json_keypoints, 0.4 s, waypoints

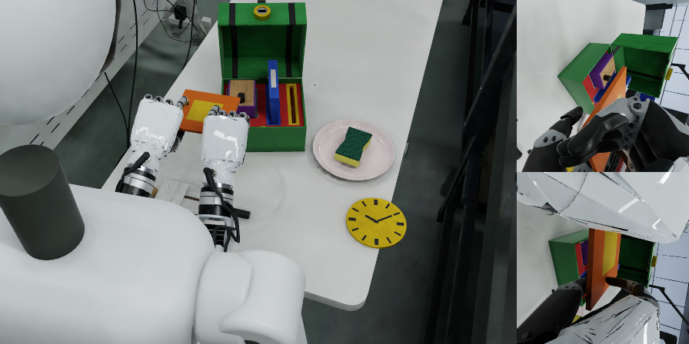R 459 -41 191, 90 13 -41, 41 6 91, 7, tips 10 112 189, 8 153 198, -6 116 148, -24 121 145, -43 126 152. L 457 34 192, 82 -30 -49, 49 -11 87, 45, tips 36 97 188, 39 171 198, 43 120 148, 60 122 142, 74 130 132. Camera -249 -266 938, 62 13 -77, 21 -98 0
{"right": {"points": [351.2, -56.6, 240.7, 453.9, -41.5, 179.0, 465.0, -40.0, 203.8], "thumb": [9.7, 112.1, 188.7], "index": [7.6, 152.6, 197.7], "middle": [-6.4, 116.2, 148.2], "ring": [-23.9, 120.9, 145.1], "little": [-42.5, 125.7, 151.5]}, "left": {"points": [358.5, 69.9, 251.1, 472.4, 30.9, 220.0, 440.7, 37.7, 163.6], "thumb": [35.9, 96.7, 188.3], "index": [39.0, 171.1, 197.9], "middle": [43.0, 120.0, 148.4], "ring": [60.2, 121.6, 142.1], "little": [74.4, 130.1, 131.7]}}

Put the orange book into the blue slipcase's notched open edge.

{"right": {"points": [351.1, -56.4, 240.7, 455.4, -41.3, 182.3, 463.5, -40.2, 200.6]}, "left": {"points": [343.5, 98.0, 255.6, 459.1, 58.7, 227.3, 424.0, 66.5, 164.9], "thumb": [35.9, 97.0, 188.3], "index": [39.0, 170.8, 197.9]}}
